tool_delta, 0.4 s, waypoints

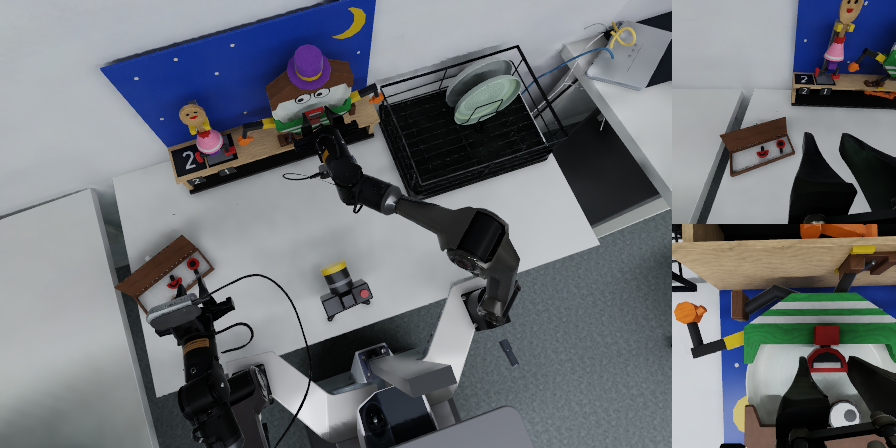R -48 830 490, -33 34 88, -94 -2 -34, 43. L -283 815 108, -32 46 83, 94 1 35, 32. Camera 1080, 0 96 28, 100 0 0

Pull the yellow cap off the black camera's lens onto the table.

R505499476500502501525 L486553498476483487552
